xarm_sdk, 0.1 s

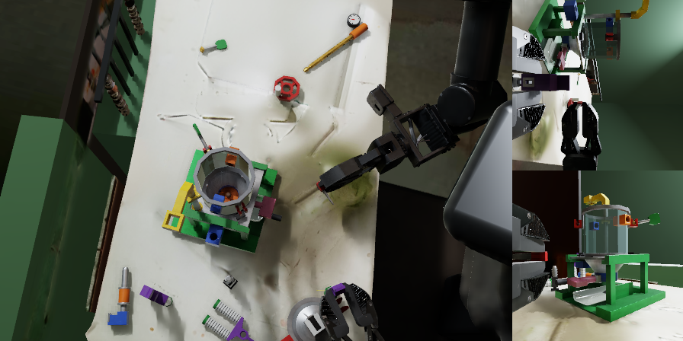R 248 -111 102, 75 66 -2, -1 -1 -100, 11. L 177 84 85, 61 -80 1, -80 -61 1, 20. Camera 304 198 1105, 8 -29 -96, -97 -26 0
right.set_servo_cartesian([248.0, -110.7, 101.6, -91.0, 0.1, -48.9])
right.set_gripper_position(115)
left.set_servo_cartesian([177.0, 83.7, 85.3, 47.1, -89.4, 80.2])
left.set_gripper_position(201)

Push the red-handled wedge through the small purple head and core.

right.set_servo_cartesian([248.1, -110.6, 101.8, -91.0, 0.0, -49.0])
right.set_gripper_position(0)
left.set_servo_cartesian([177.0, 83.6, 80.2, 46.8, -89.3, 80.4])
left.set_gripper_position(57)
